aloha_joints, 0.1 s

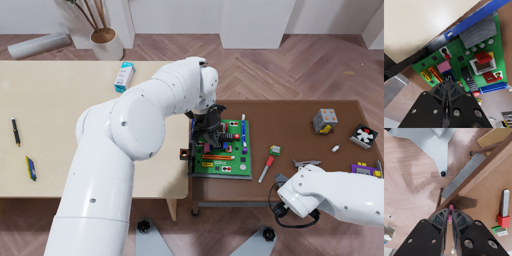R joints -10 -33 -28 -119 -30 34 68, 333 -237 23, 21 -24 -95, 75 66 0, 6. L joints -5 -91 59 -44 113 14 64, 481 11 73, -22 -26 -94, 86 -51 -6, 0. Camera 85 64 814, 51 3 -86, 5 -100 0
[-0.092, -1.582, 1.023, -0.769, 1.964, 0.240, 1.121, 0.00, -0.183, -0.584, -0.491, -2.085, -0.523, 0.594, 1.194, 0.08]

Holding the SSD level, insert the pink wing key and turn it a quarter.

[-0.070, -1.586, 1.027, -0.749, 1.967, 0.245, 1.117, 0.00, -0.183, -0.584, -0.491, -2.085, -0.523, 0.594, 1.194, 0.00]
